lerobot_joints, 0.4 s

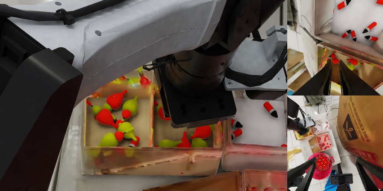R joints 15 78 98 -84 8 13, 279 -181 306, 45 -2 -89, -1 -100 1, 98. L joints -24 135 114 -59 -11 37, 470 58 45, 24 11 -96, -84 -48 -26, 20. Camera 0 -3 703, 57 13 -81, 30 -95 6
{"right_j1.pos": 15.0, "right_j2.pos": 78.3, "right_j3.pos": 98.0, "right_j4.pos": -83.7, "right_j5.pos": 7.8, "right_j6.pos": 13.5, "right_grip.pos": 100, "left_j1.pos": -23.9, "left_j2.pos": 134.9, "left_j3.pos": 113.9, "left_j4.pos": -58.6, "left_j5.pos": -11.3, "left_j6.pos": 37.3, "left_grip.pos": 20}

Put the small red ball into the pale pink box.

{"right_j1.pos": 15.0, "right_j2.pos": 78.3, "right_j3.pos": 98.0, "right_j4.pos": -83.7, "right_j5.pos": 7.8, "right_j6.pos": 13.5, "right_grip.pos": 100, "left_j1.pos": -24.1, "left_j2.pos": 135.1, "left_j3.pos": 113.8, "left_j4.pos": -57.1, "left_j5.pos": -13.1, "left_j6.pos": 36.4, "left_grip.pos": 19}
